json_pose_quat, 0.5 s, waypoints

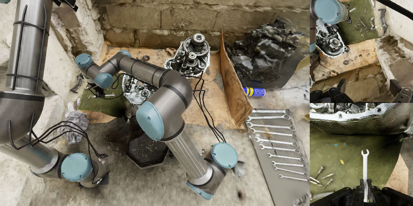R 438 280 90, -1 -1 -100, -100 -1 1, 8. L 610 311 550, 37 -21 -91, 50 87 0, 88. Camera -135 -19 986, 48 -2 -88, -7 -100 -2
{"right": {"position": [0.438, 0.280, 0.090], "rotation": [0.005, 0.709, -0.705, -0.001], "gripper": 0.008}, "left": {"position": [0.610, 0.311, 0.550], "rotation": [0.209, 0.252, 0.944, -0.053], "gripper": 0.088}}

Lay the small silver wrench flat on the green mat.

{"right": {"position": [0.439, 0.281, 0.070], "rotation": [0.004, 0.708, -0.706, -0.001], "gripper": 0.000}, "left": {"rotation": [0.209, 0.251, 0.944, -0.054]}}
